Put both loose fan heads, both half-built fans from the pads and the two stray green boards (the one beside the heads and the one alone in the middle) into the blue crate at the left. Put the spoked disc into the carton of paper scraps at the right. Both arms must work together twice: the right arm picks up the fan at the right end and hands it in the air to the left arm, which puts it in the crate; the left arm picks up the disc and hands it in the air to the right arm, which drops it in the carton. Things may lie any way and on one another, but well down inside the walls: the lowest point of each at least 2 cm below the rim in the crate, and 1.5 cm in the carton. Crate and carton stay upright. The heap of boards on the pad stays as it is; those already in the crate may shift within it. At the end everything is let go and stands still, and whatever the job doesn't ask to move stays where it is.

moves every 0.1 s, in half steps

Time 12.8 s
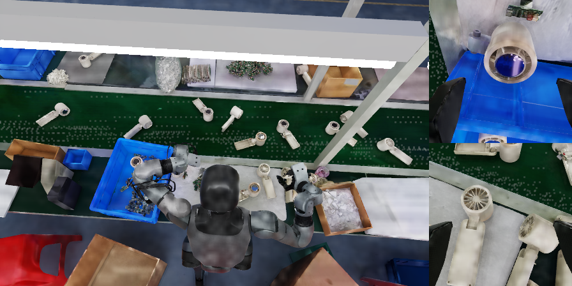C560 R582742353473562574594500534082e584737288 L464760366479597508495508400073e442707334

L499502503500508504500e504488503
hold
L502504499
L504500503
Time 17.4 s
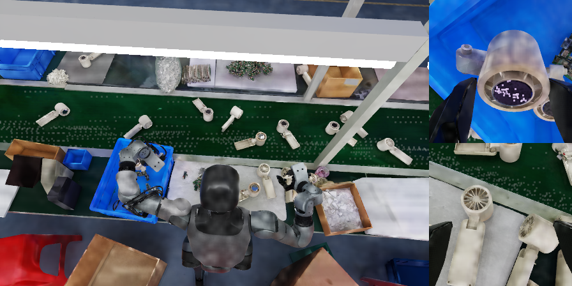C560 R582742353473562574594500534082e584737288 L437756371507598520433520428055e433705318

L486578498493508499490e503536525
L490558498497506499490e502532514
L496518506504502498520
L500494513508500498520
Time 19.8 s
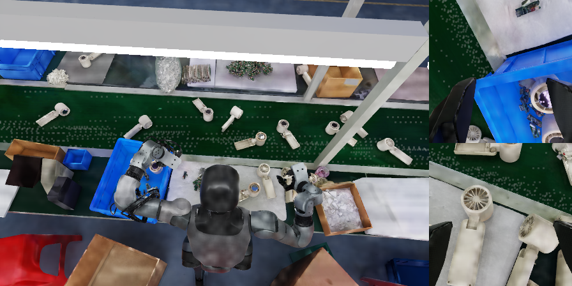C560 R582742353473562574594500534082e584737288 L461743366523595522451531419056e432702313

L589550473470480492500
L551588486460472510500
L523610493458466523500
L502614499466470525500e527564569
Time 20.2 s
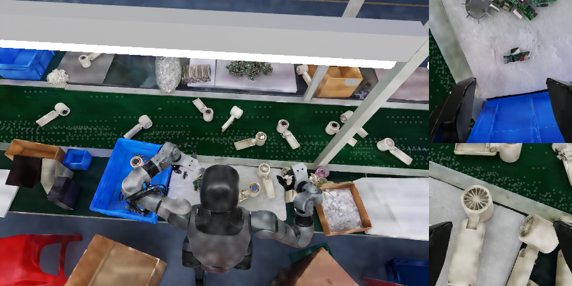C560 R582742353473562574594500534082e584737288 L472759362517599502462508408056e435708323

L490604503477474522500e523562547
L492572511493484512500
L497546517502492508500
L496528506
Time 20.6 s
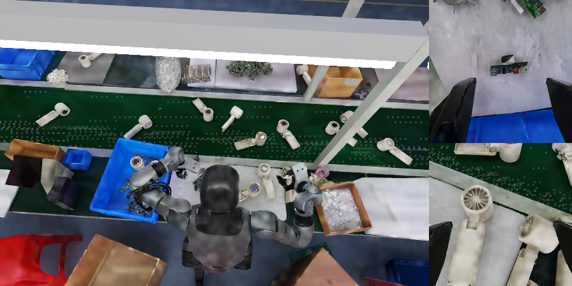C560 R582742353473562574594500534082e584737288 L471772363510599495471498404056e438716329

L497512504
hold
hold
hold
L499504503502494499500
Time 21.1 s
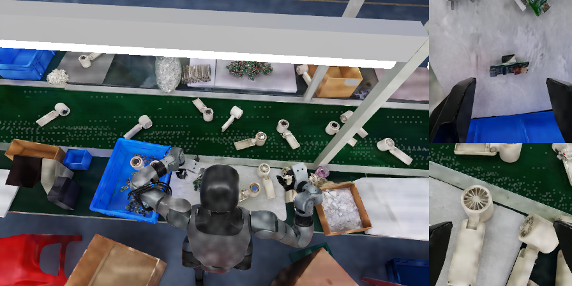C560 R582742353473562574594500534082e584737288 L471773363509599495471498404056e438717329

L498508501502488499500
L498512501500486500500
L500512500500488500500
L503512501499490498500
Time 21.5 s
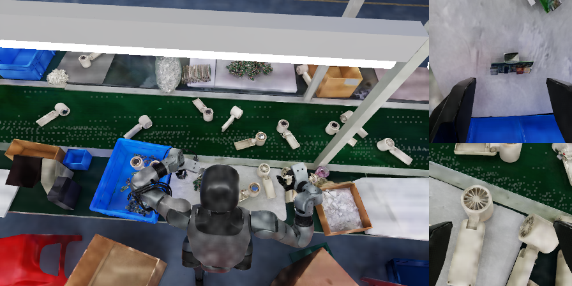C560 R582742353473562574594500534082e584737288 L470775363508600496479498402056e438717329

L504514498499494498500
L504514498
L504514500
L504514498
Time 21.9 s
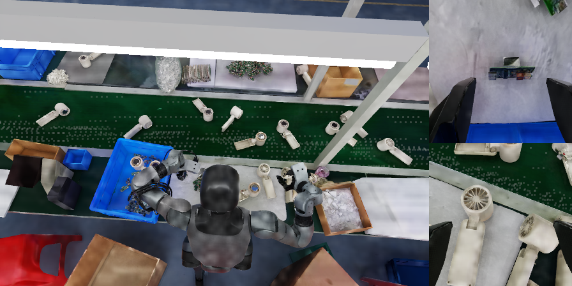C560 R582742353473562574594500534082e584737288 L470778363509600496481498402056e439719329

L504516500
L504514498
L504514500
L503514501
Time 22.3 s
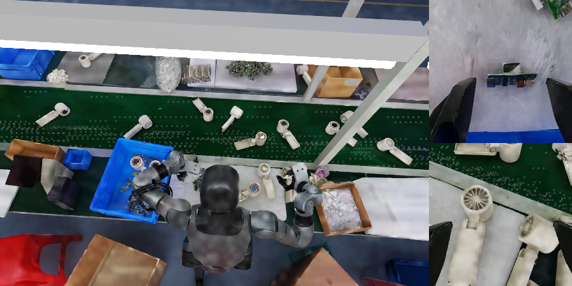C560 R582742353473562574594500534082e584737288 L471780363509600496481498402056e439720330

L504514500
L504514498
L500500500
L500500500
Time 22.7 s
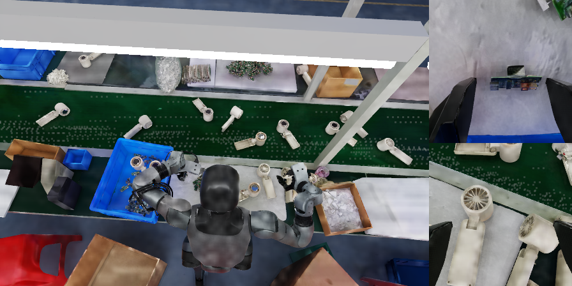C560 R582742353473562574594500534082e584737288 L471781363509600497481499402056e439720330

hold
hold
L502500499500500500460
L502500499500500500460
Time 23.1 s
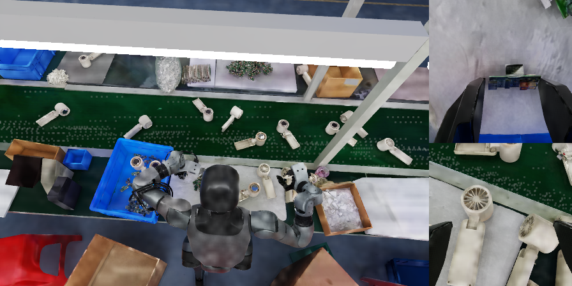C560 R582742353473562574594500534082e584737288 L470781364509600497481499402040e439720330

L501500497500500500460
L502500499500500500463
L501500497500500500463
L501500497500500500463
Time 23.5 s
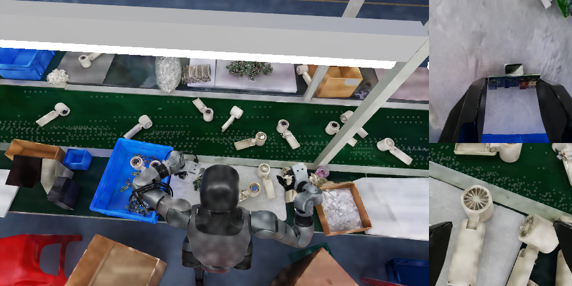C560 R582742353473562574594500534082e584737288 L470781364509600497481499402038e439720330

hold
hold
hold
hold
L504476500499496498490
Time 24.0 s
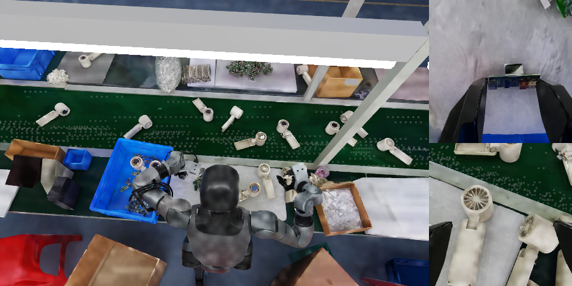C560 R582742353473562574594500534082e584737288 L470780364509600497482499402038e439720330

L507452501499492498490
L524412508504480494490
L537388511506472490490
L511376504512452483490
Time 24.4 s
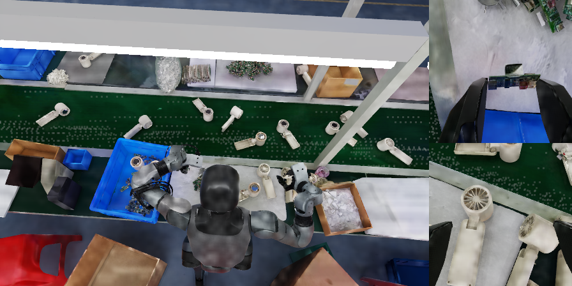C560 R582742353473562574594500534082e584737288 L474765366513599502494503400038e439714329

L475374494515436480490
L424390481513426481490
L401406474509426482490
L377436470500424487490
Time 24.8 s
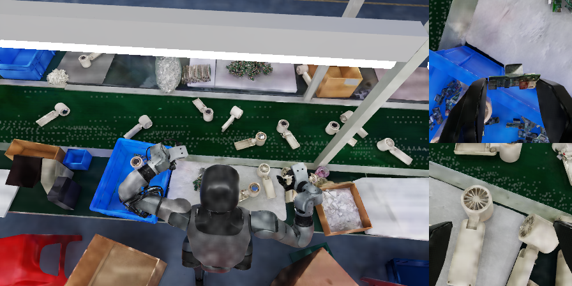C560 R582742353473562574594500534082e584737288 L458747361516598515540507409038e433705318

L377452475494426487490
L387500481482428491490
L395536484473428495490
L423592488468440498490
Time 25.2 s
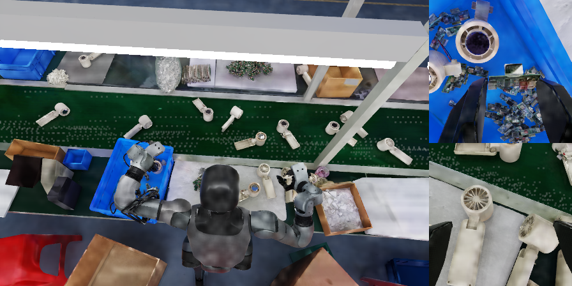C560 R582742353473562574594500534082e584737288 L439749358514599510575496434038e432702311

L443622492472450502490
L471624496480468501490
L484608499489480501490e501558524
L492580502496490502490e500550513
